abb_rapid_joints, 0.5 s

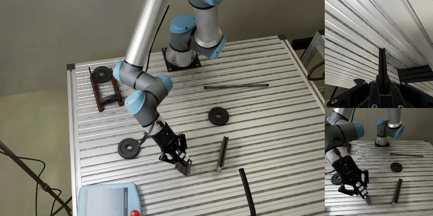R joints 44 -69 119 -143 -45 -85, 592 -147 94, 54 45 -71, -64 77 0, 22. Camera 997 -316 1126, -53 12 -84, 22 98 0
MoveAbsJ [44.3,-69.1,118.5,-143.0,-45.1,-84.6], vmax, fine, tool0;
g_MoveTo 21.8;

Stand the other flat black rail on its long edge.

MoveAbsJ [44.2,-69.9,117.6,-140.6,-45.1,-85.5], vmax, fine, tool0;
g_MoveTo 9.8;
